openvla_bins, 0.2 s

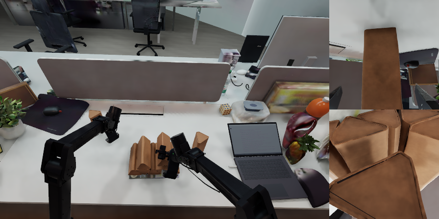R 6 222 820, -43 20 88, -88 -32 -36, 61. L -362 85 952, -55 4 83, -72 48 -50, 87. Camera 878, 3 -69 -72

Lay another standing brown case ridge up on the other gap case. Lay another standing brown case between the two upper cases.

128 131 131 127 127 128 123 128 128 128 128 128 128 255
